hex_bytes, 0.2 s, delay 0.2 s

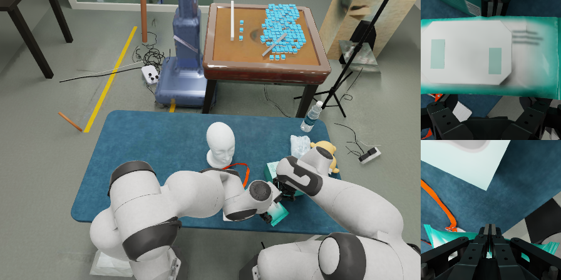R 307 1024 393, -33 93 -14, 58 8 -81, 1. L 219 1037 335, 16 98 12, 60 0 -80, 85. Camera 1169, 1 83 56, 100 -1 0

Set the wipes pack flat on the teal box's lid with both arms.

89A7D87AF83581789FFF38B17AC8157D57FE89800E
